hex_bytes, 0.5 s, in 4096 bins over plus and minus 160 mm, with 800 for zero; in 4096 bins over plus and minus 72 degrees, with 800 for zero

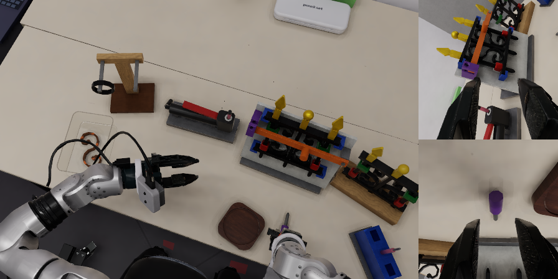R 163 867 105, 13 93 33, -94 1 34, 34. L -33 748 221, 98 13 14, -2 82 -57, 36. Camera 922, 0 93 36, 100 0 0

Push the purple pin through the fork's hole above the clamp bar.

8017F794D7EF8067F793F8008008008008008008F7
